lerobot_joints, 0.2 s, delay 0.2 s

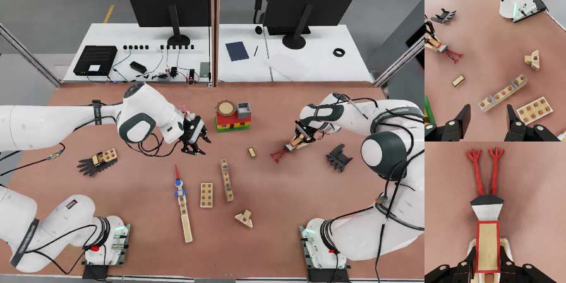R joints 16 21 -16 -129 23 140 -138, 501 -505 55, -14 15 -98, 86 50 -5, 32. L joints 56 30 -110 -131 3 142 62, 314 37 360, -14 -57 -81, -91 40 -12, 51. Camera 1 -1 1046, 44 1 -90, 1 -100 -1
{"right_j1.pos": 15.5, "right_j2.pos": 20.9, "right_j3.pos": -15.5, "right_j4.pos": -129.1, "right_j5.pos": 22.7, "right_j6.pos": 139.9, "right_j7.pos": -138.2, "right_grip.pos": 36, "left_j1.pos": 55.6, "left_j2.pos": 30.5, "left_j3.pos": -110.5, "left_j4.pos": -130.8, "left_j5.pos": 2.9, "left_j6.pos": 142.2, "left_j7.pos": 62.2, "left_grip.pos": 57}

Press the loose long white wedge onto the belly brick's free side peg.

{"right_j1.pos": 15.4, "right_j2.pos": 21.3, "right_j3.pos": -15.5, "right_j4.pos": -128.6, "right_j5.pos": 22.8, "right_j6.pos": 139.9, "right_j7.pos": -138.3, "right_grip.pos": 0, "left_j1.pos": 55.4, "left_j2.pos": 30.7, "left_j3.pos": -110.2, "left_j4.pos": -130.7, "left_j5.pos": 2.7, "left_j6.pos": 142.3, "left_j7.pos": 62.3, "left_grip.pos": 57}
